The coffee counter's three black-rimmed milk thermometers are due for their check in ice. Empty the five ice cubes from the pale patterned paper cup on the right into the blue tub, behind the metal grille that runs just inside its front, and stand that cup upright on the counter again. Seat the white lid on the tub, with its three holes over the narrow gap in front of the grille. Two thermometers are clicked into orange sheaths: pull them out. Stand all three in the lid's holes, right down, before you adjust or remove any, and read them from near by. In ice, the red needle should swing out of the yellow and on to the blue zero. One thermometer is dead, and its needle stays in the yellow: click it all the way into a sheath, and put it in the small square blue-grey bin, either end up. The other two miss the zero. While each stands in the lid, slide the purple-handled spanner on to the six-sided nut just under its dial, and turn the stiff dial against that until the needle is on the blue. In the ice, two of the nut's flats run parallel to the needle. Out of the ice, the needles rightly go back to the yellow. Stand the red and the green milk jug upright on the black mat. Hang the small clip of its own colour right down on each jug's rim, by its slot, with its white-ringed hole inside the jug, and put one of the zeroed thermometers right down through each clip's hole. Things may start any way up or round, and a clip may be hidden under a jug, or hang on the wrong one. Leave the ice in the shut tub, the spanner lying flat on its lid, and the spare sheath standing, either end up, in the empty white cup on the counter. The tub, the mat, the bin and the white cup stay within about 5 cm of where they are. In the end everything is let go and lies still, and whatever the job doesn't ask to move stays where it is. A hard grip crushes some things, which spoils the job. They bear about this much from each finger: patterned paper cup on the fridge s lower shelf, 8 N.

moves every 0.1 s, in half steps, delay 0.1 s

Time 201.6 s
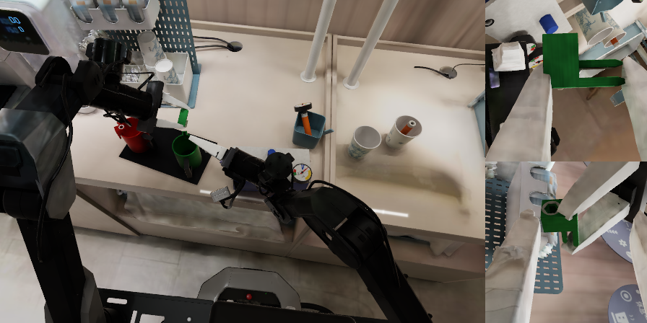C563 R472635331411476539505410456047 L469631343572567518521454586039

L489482495493488495490
L489482493491490495490
L492484497496492496490
L494492501
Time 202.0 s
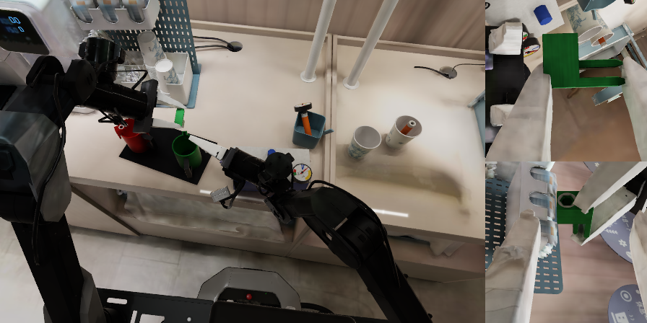C563 R472635331411476539505410456047 L468629342573566519514459590039

L496494502
L496494502
L496494502
L496496502
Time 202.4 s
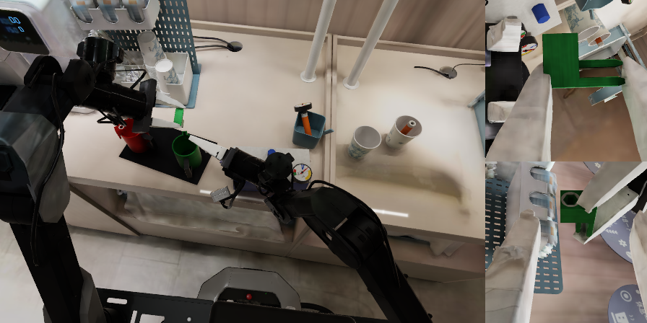C563 R472635331411476539505410456046 L467629342573566519513459590039

L498496500
hold
hold
hold
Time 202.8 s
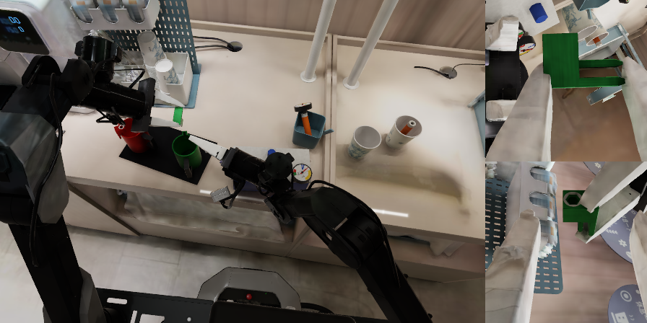C563 R472635331411476539505410456046 L467628342573566520513458590039

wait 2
R490490519
R484482536498500502500
R486482536
R485488526
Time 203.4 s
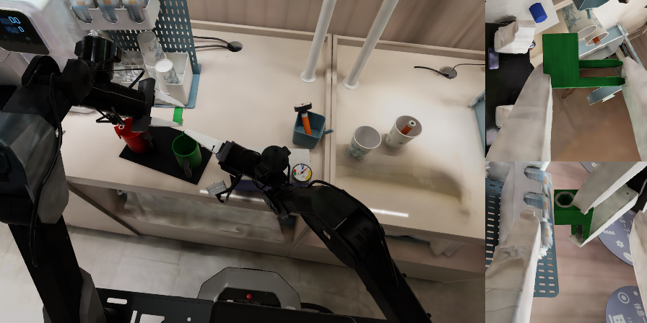C563 R469630335411474538507411455046 L467628342573566520513458590039

R482496522
R484494520
R488494515
R493498513
